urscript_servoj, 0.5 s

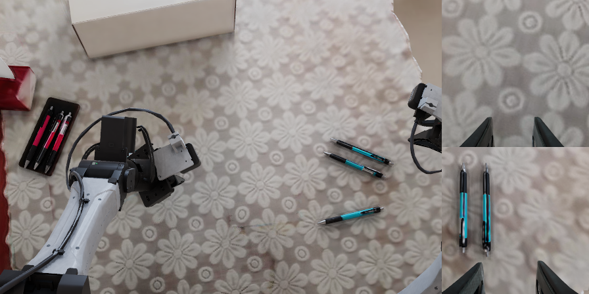R joints -37 119 99 -74 -29 -96, 356 -398 119, 26 42 -87, 85 -53 -1, 40. L joints -12 103 62 -31 28 55, 351 74 67, 18 -53 -83, -95 -31 -1, 31. Camera 99 18 951, 32 -4 -95, -14 -99 0
servoj([-0.6490, 2.0723, 1.7342, -1.2891, -0.5097, -1.6749]) # right
rq_move(152) # right
servoj([-0.2111, 1.7928, 1.0856, -0.5328, 0.4941, 0.9646]) # left
rq_move(175) # left

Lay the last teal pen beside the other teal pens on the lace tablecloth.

rq_move(150) # right
servoj([0.0240, 1.8727, 1.2177, -0.7219, 0.5720, 1.2215]) # left
rq_move(173) # left
